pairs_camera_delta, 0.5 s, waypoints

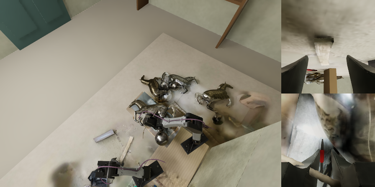R 111 237 1286, -21 -12 97, 42 -91 -2, 20. L -194 618 1332, 11 19 97, -93 -34 17, 69. Camera 1257, 0 -49 -87

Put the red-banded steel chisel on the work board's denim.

R: position x=+3 y=-13 z=-39 rotation rx=-1.0 ry=-0.3 rz=+1.5 grip=+1 | L: position x=+1 y=+13 z=+29 rotation rx=+0.2 ry=-0.3 rz=-1.0 grip=-1
